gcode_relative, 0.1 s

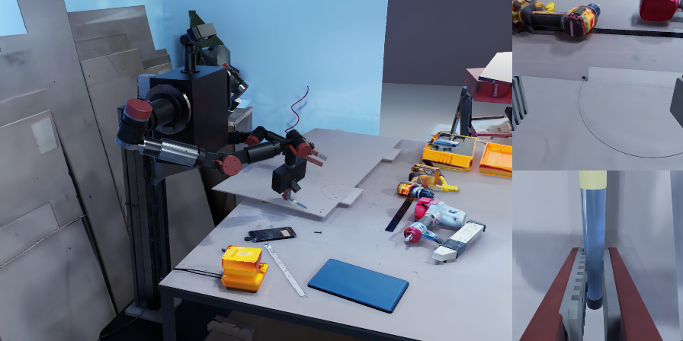R 322 146 65, -16 34 -93, -44 -86 -24, 7. L 394 409 134, 94 1 -34, 1 -100 -2, 70. Camera 862 -1675 862, -32 88 -34, 94 34 0

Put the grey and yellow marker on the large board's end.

T1 G91 G1 X-0.2 Y-0.4 Z-2.6 A0.0 B0.0 C-0.5 S0.0
